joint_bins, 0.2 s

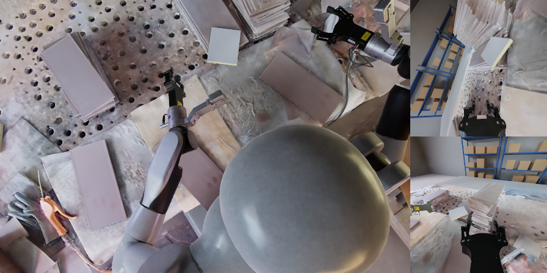R joints -19 22 60 -116 16 36 69, 363 -433 279, 89 36 -26, 37 -93 1, 69. L joints -18 23 53 -105 36 41 -12, 487 -5 122, 85 -37 -38, -48 -27 -83, 33. Camera 134 84 1100, 13 -8 -99, -50 -87 0

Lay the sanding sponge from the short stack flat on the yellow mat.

128 128 128 128 128 128 128 255 122 113 154 161 162 106 163 124
